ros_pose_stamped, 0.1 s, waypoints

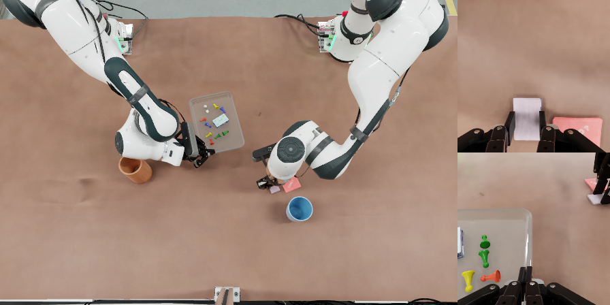R 490 -53 31, -18 72 -67, 97 23 0, 4. L 611 176 15, 0 0 -100, -36 93 0, 33. Camera 866 32 1037, -35 -2 -94, 0 100 -2
right_pose: {position: {x: 0.4904, y: -0.0534, z: 0.0308}, orientation: {x: -0.566, y: -0.717, z: -0.252, w: 0.321}}
right_gripper: {position: 0.0040}
left_pose: {position: {x: 0.6109, y: 0.1756, z: 0.0148}, orientation: {x: 0.183, y: -0.983, z: 0.001, w: 0.001}}
left_gripper: {position: 0.0328}

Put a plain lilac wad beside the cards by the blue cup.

right_pose: {position: {x: 0.4908, y: -0.0533, z: 0.0308}, orientation: {x: -0.561, y: -0.720, z: -0.253, w: 0.320}}
right_gripper: {position: 0.0003}
left_pose: {position: {x: 0.6111, y: 0.1759, z: 0.0149}, orientation: {x: 0.187, y: -0.982, z: -0.002, w: 0.001}}
left_gripper: {position: 0.0452}
